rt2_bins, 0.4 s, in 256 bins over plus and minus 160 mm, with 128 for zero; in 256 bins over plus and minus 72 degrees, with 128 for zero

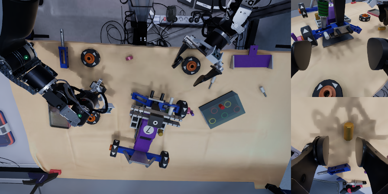R 312 -198 55, -8 -3 -100, 82 -58 -5, 41. L 229 137 145, 79 -61 -3, -61 -79 0, 89. Camera 120 12 679, 34 -2 -94, -2 100 -2

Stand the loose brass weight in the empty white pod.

0 132 126 125 121 129 125 138 128 128 128 128 128 128 0
